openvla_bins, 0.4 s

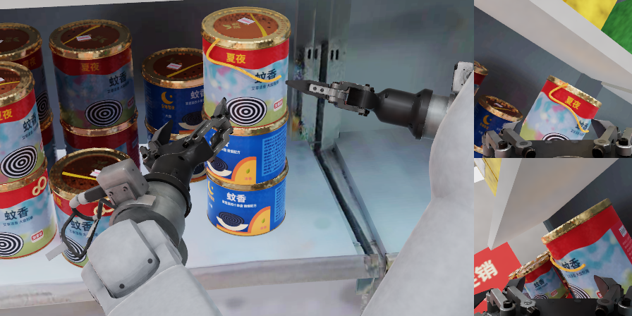R 85 -105 1116, -94 -24 23, 25 -3 97, 86. L -54 -61 1043, 19 -59 78, 84 -31 -44, 86. Camera 819, 0 -84 -55

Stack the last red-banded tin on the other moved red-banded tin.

132 102 138 139 146 146 224 132 92 152 140 146 146 225
